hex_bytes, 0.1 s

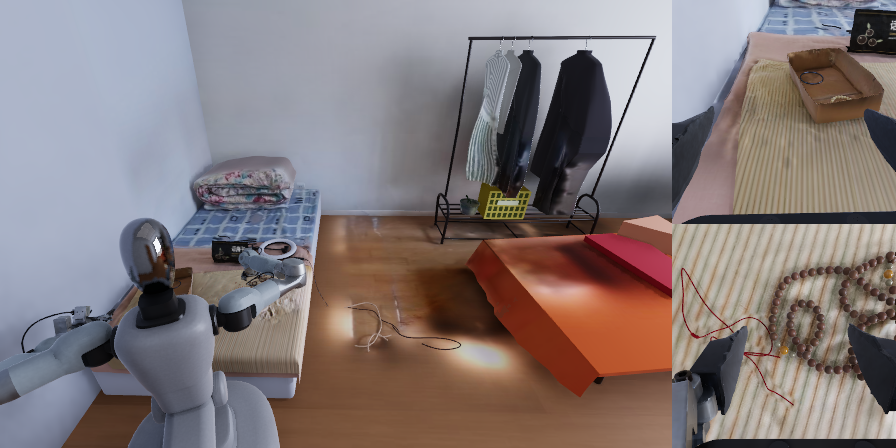R -487 1226 1534, -16 84 51, 95 1 30, 64. L -1009 1028 1075, -9 28 96, 100 2 9, 92. Camera 1275, 0 49 87, 100 0 0

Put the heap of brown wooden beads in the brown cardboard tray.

7F27F58238047FD80C4F6800800800800800800002
